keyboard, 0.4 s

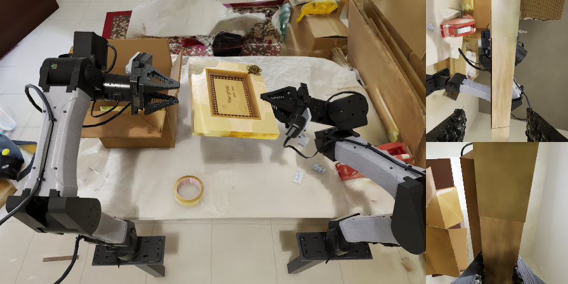R 115 468 424, -97 -21 7, 22 -98 4, 18. L -94 424 408, 97 23 9, 23 -97 6, 46. Camera 844, -1 84 55, 100 1 0

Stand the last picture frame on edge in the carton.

R> x18 L> d33 f7 w4 x1
